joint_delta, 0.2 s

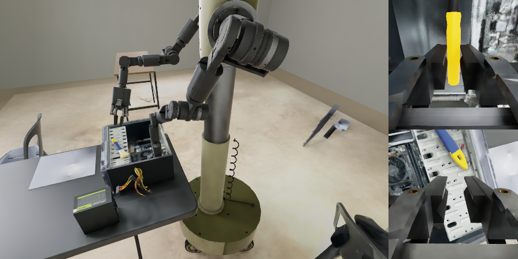R joints -52 93 73 -53 26 75 -79, 609 -87 256, 19 36 -91, 98 0 20, 19. L joints -109 -115 166 -25 -15 55 -86, 381 65 32, 0 0 -100, 31 -95 0, 15. Torso joints 392. Base. Camera 204 899 876, -2 -82 -56, -100 3 0

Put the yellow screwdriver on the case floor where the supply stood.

R502499499490501510505501 L499500500494500513501485 T494 B500500500
